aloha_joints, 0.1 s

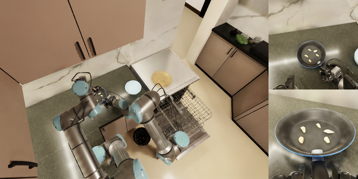R joints 113 -45 111 -204 -79 171, 510 239 724, 52 55 -65, 73 -69 0, 53. L joints -77 -55 -111 -77 82 -167, 388 287 1133, 47 5 -88, 14 -99 2, 88. Camera -149 75 1960, 52 -10 -85, -18 -98 0
[-1.344, -0.963, -1.936, -1.337, 1.438, -2.914, 1.00, 1.966, -0.784, 1.936, -3.567, -1.383, 2.986, 0.60]

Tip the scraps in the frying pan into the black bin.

[-1.344, -0.963, -1.936, -1.337, 1.438, -2.914, 1.00, 1.954, -0.789, 1.936, -3.549, -1.351, 2.946, 0.14]
